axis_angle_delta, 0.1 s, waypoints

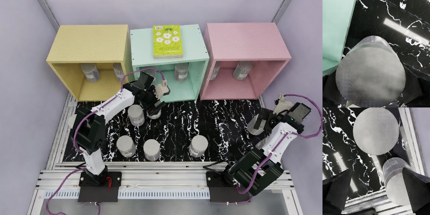R 212 -486 143, 52 -18 -83, -34 -94 -2, 86. L 351 55 103, 24 -50 -83, -90 -43 0, 81. Camera -144 4 974, 49 1 -87, 0 -100 -1

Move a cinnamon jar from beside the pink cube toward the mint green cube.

right position: 2.6 -1.5 -2.3; rotation: -0.81 -0.54 0.21 0.8; gripper: 8.7
left position: 0.4 -0.2 -1.5; rotation: -0.73 -0.49 -0.48 0.5; gripper: 4.9
